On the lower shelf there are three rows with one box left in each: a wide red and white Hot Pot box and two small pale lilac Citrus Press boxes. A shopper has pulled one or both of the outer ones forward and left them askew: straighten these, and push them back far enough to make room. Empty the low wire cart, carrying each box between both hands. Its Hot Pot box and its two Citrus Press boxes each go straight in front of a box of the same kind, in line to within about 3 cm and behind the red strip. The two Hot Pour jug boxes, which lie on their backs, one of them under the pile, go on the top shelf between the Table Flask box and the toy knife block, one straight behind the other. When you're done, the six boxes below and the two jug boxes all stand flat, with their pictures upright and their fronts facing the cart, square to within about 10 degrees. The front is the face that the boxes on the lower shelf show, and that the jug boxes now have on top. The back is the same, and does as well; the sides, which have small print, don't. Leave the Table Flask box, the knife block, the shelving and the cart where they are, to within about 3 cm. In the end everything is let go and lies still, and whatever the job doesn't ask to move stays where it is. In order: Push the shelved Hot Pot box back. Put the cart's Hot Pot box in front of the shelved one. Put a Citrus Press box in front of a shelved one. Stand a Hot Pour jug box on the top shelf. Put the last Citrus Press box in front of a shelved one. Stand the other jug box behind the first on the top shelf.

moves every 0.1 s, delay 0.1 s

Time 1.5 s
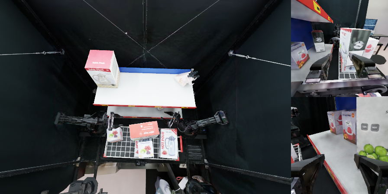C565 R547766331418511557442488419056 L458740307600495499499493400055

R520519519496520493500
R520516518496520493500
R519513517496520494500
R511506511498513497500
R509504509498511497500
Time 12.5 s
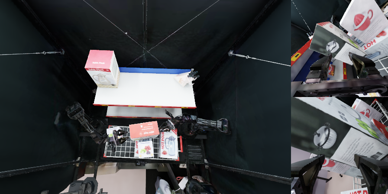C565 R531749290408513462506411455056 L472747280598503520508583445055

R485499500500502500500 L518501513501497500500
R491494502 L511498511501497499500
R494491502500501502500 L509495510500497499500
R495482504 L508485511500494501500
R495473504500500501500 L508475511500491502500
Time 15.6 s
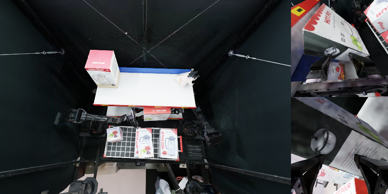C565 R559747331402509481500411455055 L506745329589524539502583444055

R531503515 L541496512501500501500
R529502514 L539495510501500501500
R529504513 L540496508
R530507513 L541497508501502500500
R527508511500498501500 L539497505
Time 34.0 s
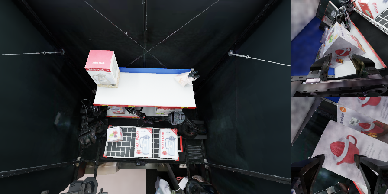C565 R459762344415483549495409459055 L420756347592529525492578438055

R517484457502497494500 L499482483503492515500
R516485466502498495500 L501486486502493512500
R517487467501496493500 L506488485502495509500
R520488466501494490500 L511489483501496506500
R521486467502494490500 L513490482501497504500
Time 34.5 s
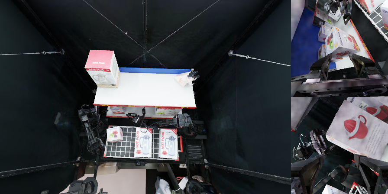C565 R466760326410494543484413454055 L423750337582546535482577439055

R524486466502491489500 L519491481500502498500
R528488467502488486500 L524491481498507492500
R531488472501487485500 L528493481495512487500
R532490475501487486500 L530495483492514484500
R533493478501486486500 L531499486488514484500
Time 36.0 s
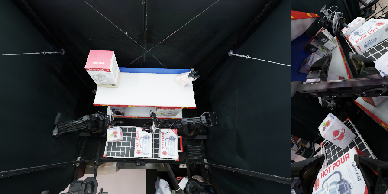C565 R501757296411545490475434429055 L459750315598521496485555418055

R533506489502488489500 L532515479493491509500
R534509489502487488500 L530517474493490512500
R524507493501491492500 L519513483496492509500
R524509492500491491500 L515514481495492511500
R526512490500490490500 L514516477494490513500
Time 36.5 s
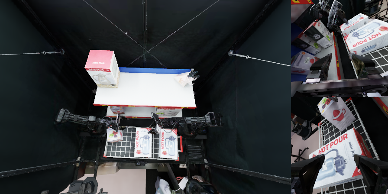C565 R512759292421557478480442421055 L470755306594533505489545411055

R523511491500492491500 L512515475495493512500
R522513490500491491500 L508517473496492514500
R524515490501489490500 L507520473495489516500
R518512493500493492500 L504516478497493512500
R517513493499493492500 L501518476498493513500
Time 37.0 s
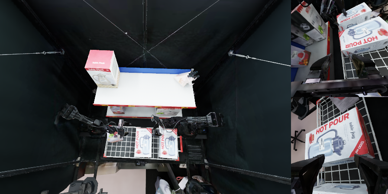C565 R522764287435568468487447416055 L474763293583554512492534406055

R518516492500491491500 L500521475498491515500
R515514494499493492500 L499518478499493513500
R513517494499494491500 L497519478500494512500
R512519493499493491500 L496521480500493513500
R512518493499493491500 L495521478500494513500
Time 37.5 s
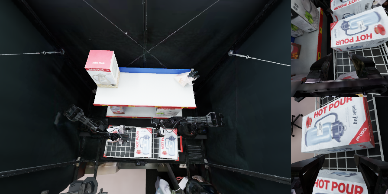C565 R527769284445575462493450413055 L473772285570568519496531405055

R510516494498494492500 L495518482501496511500
R507513495498496493500 L496515486502497509500
R505511497498497494500 L496513489502498507500
R503508497498498496500 L497511491502498506500
R502506497498498497500 L498508493502499504500
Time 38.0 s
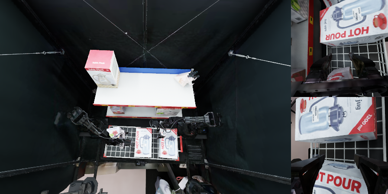C565 R530774282456579458497452412055 L471779278559577524497532405055

R502505497498499497500 L498507494502499504500
R502505498498499497500 L498506494501499503500
R502504497498499497500 L498506495501499503500
R501504497498499497500 L498506495502499504500
R500503498498500498500 L498503496502499503500
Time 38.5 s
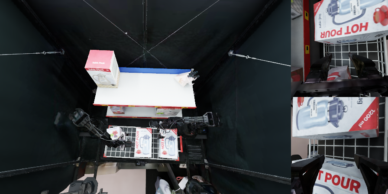C565 R531776282459580457498452412055 L471782277554580526497533405055

R500501498498500498500 L499501498
R500500498498501498500
hold
hold
hold
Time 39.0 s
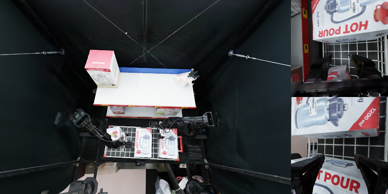C565 R531777281460581457498452412055 L470783276553580527497533406055

hold
hold
hold
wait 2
R492510495 L509502501
R484520490499500500500 L517505501
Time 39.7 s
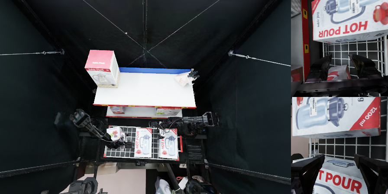C565 R531777281460581456496451413055 L471783276553580527496534406055

R478526486 L524507503
R477525483 L528508507
R479519487 L526507508
R481513490 L524506507
R483503497501500503500 L519501506499499498500
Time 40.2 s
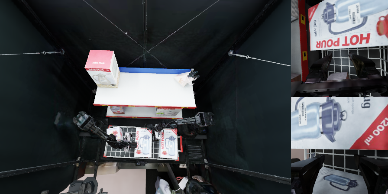C565 R521787277460580455495450414055 L481786276553580527495534406055

R485497501501501504500 L515496506499499497500
R485492504501502505500 L514493506499500496500
R482489507501503507500 L516491507499500495500
R480485508501504508500 L518487507499500494500
R477482509500505509500 L521484508499500493500
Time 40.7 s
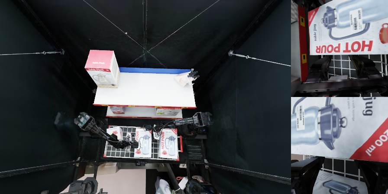C565 R519788276460580456495450414055 L483786276554580527496534406055

R478470509501506511500 L520473508499501491500
R479458509501507513500 L519461508499501489500
R481439509501509517500 L518441508499502485500
R481422510500511521500 L517425509499503482500
R482413510500511522500 L516415507499503481500
R483411511501511522500 L516413508499503481500
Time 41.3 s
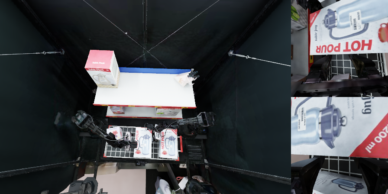C565 R519770276448576460494450413055 L483769276563574524495535406055

R483411511501511522500 L515414509499503482500
R484412512501511522500 L515414510499502483500
R484435513501508518500 L515438511499500486500
R483457515501507514500 L515462511499499490500
R483473515501506510500 L515479513500498493500
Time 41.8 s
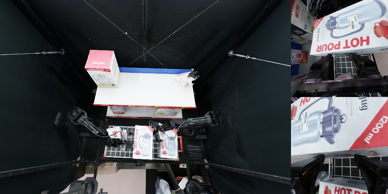C565 R519751275437568464496450413055 L483748275572567520494534406055

R484476514500505509500 L515484513501498493500
R484478514500505509500 L515484513500497493500
R483478515500505509500 L515484512500497493500
R483478515500505509500 L515485513500497494500
R484478515500506509500 L515485513500498494500
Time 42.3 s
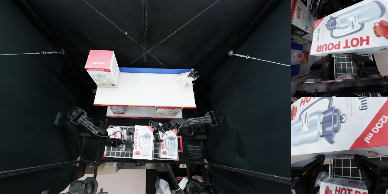C565 R519750275437568464496450413055 L483748275572566520494534406055

R483479515500506509500 L515486514500498494500
R484479515500505509500 L515486514500497494500
R485465517503506511500 L515471516503498492500
R485451520505508513500 L514457519505499491500
R486433523509508515500 L514439522508499489500
R487424525511508516500 L513430524510499489500
R488420528514508517500 L514427526512499489500
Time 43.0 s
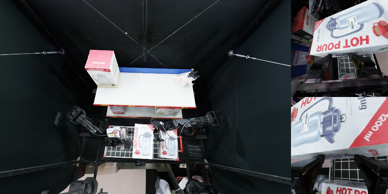C565 R519737277431567472496458409055 L483733277576561523493542409055

R489420529515508517500 L513428527514499490500
R490423530516507516500 L514430529515499491500
R490426530517506515500 L514433529516499492500
R490430530518505514500 L516436530517499493500
R489435529520505513500 L517441531518499495500
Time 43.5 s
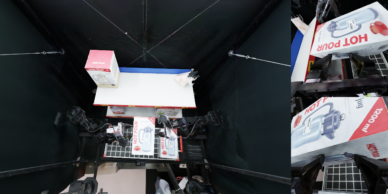C565 R520703287418557491497481402055 L483700286583546531494563423055

R489438530521504512500 L519444531519499496500
R488442529522502511500 L520448531520498497500
R487447528523501509500 L522453531521498498500
R486452528524501508500 L523458531522498499500
R485460528524500507500 L524464531523498500500
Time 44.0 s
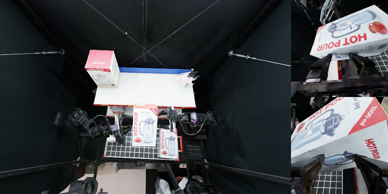C565 R522678298411545506497509400055 L485676296586532540496583444055

R483467526524499505500 L526470529523498501500
R482474525523498504500 L527477528523498501500
R481481525523497503500 L529481527523498501500
R480488526523496501500 L530487527524499501500
R478492527522495500500 L531491526524499501500
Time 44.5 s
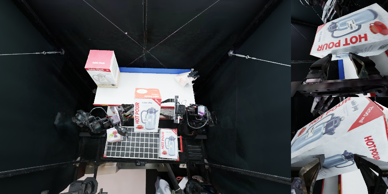C565 R525659314407530520497547412055 L489658311584513553498598480055

R476497529520495499500 L530496529523499501500
R475503532519495499500 L530502530521499501500
R472510521512495498500 L528508519515501502500
R472514523510495497500 L527513518513502502500
R473517525510494496500 L528516519513503502500
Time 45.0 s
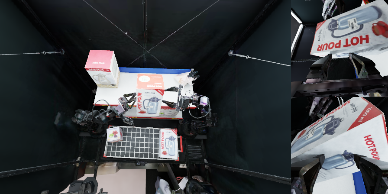C565 R528653327406522526496568427055 L491653326580497560500600505055

R474519530509494496500 L528517522514502502500
R474521531507494496500 L527519525511502502500
R474523532505495496500 L526521525510503502500
R473524533503495496500 L526523526508503501500
R472526534502496496500 L524524527506503501500
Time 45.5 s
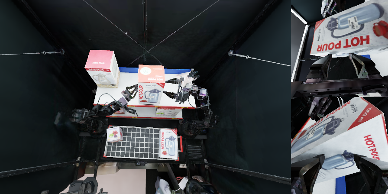C565 R530653345407518531497582442055 L493653344576483563501597525055

R471527534500496496500 L523525527505503501500
R471527532500496496500 L524526524504504501500
R471530532499497496500 L524528523503504501500
R470531530498497496500 L525530522503505501500
R470531528498497496500 L525530519502505501500
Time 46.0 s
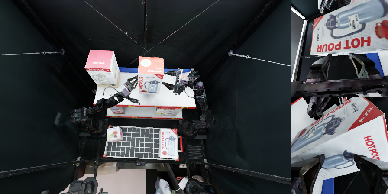C565 R529657363410519538497586449055 L492658363571476566502595532055

R472526514497496496500 L526526505501506502500
R472528509496497496500 L527527499500506502500
R471528505496498495500 L528528497500506501500
R471529505496499495500 L528529497500506501500
R471527502496498495500 L527527493500507502500
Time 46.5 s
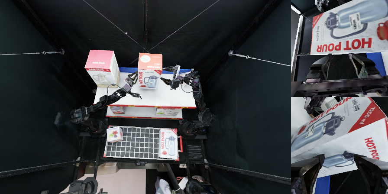C565 R529662373414523546497587450055 L492663373567473569502594534055

R470527495496498496500 L528526487499508502500
R469526489496497496500 L528525483499508502500
R469523484496497496500 L527523480499508502500
R468519479496494498500 L527520476498509502500
R467518477496492499500 L527519475498510502500
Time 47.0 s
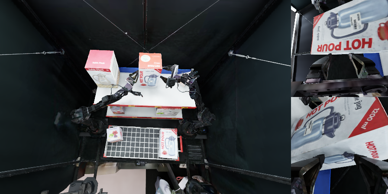C565 R530667378420528554497587451055 L493667376565473571500593535055

R467519477495490499500 L528520475497510502500
R467520477495490499500 L529523475497510503500
R466523477494490498500 L530525475497510503500
R467522477494490498500 L530524476496510503500
R466522477494490498500 L530523475497510503500
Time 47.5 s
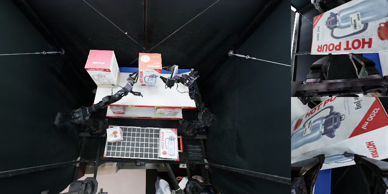C565 R529667378420527554496587451055 L492667376565472571501593536055

R466522477494490498500 L530522475497510504500
R467522477494490498500 L530522475496510504500
R467522478494490498500 L531523475496510504500
R467521477494490498500 L530522475496510503500
R467522477494490497500 L531521474496510503500
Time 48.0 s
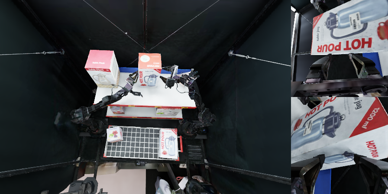C565 R529668378420526554496587451054 L492668376565473571500593536055

R467522477494490497500 L531522475496510503500
R467522478494490497500 L530521475497510503500
R473518480495491498500 L524517479497509502500
R478515484495493498500 L518513483497507502500
R484513486496494498500 L512509487498506501500
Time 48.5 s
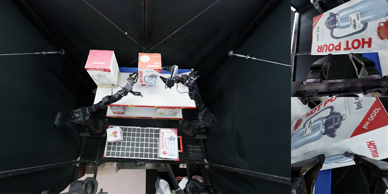C565 R529668378420527554496587451054 L492668376565473571500594535055

R489510488497495498500 L507506491498504500500
R494507492498497499500 L501502494498503499500
R498505495498498499500 L495498498498501499500
R503503494 L491498498498501498500
R507501493499499499500 L487496498498500498500
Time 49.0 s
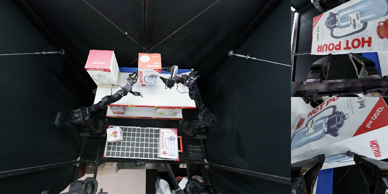C565 R530669377420529552498586450055 L491668376565473571500594535055

R511500486 L481495489495499496500
R514500480501502499500 L477496480493498494500
R512500473 L477500469489498493500
R507502467501501499500 L478504464487499493500
R504503467 L478506464485499493500
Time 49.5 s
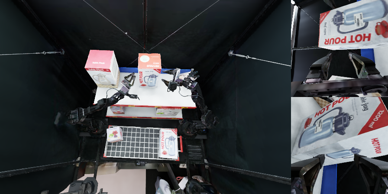C565 R534670369422531554499587450055 L484666367562476575506596526055

R503505469501500498500 L478510466485498495500
R500507471 L479514466485498496500
R498509471501500498500 L480518466484499497500
R499507479 L486514477489500498500
R496507480 L486516478489500499500
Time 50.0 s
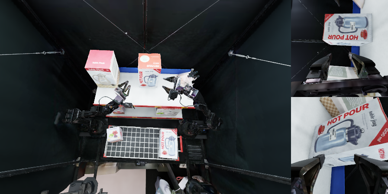C565 R533672356422532554501587451055 L475670351559489580512599505055

R494510479501500499500 L484519476488499500500
R490511473501498499500 L482522469487499500500
R492509479 L487518477490500500500
R491510480502498499500 L487519478491500500500
R489512479501499499500 L484522477490500501500
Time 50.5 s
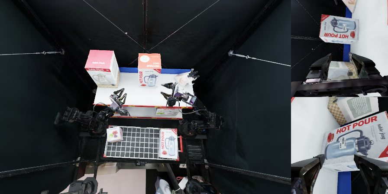C565 R530676347422532554503587451055 L468677340559502581512599490055

R484514472501497498500 L483525470488501501500
R488511479501498498500 L488519478491500501500
R487513480502498498500 L488521479492500501500
R483518477 L485524477491500501500
R478520471502497498500 L482527472490501501500
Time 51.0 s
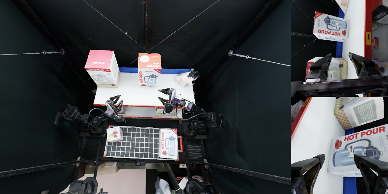C565 R524681337421533551506588452055 L461685329559514579511596475055

R482516477502497498500 L488521479493500501500
R482518479502498498500 L488522480493500502500
R479522477502499498500 L485526478491500502500
R475525471503498498500 L482529473490501502500
R481519478503499498500 L487522480493501501500
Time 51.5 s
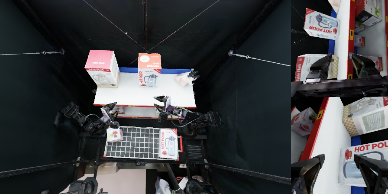C565 R515688327420534550509588454055 L454694319560525576509592462055

R481520480504499498500 L487524481494500502500
R480523480504500498500 L485527480492500502500
R477527475505500498500 L483531474491501502500
R483520479504499499500 L488523482494501502500
R483521482505500499500 L487524483494500502500
